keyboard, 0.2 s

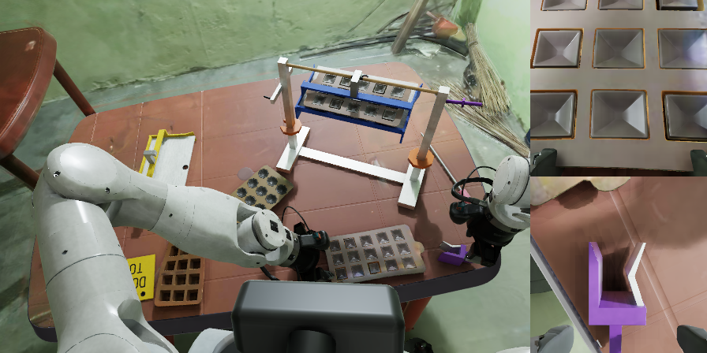R 326 777 310, -9 100 4, 32 -1 95, 55. L 26 839 314, 56 82 7, 12 0 -99, 57. Camera 851, -12 82 56, 99 14 0

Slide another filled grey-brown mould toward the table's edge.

L> r12 x1
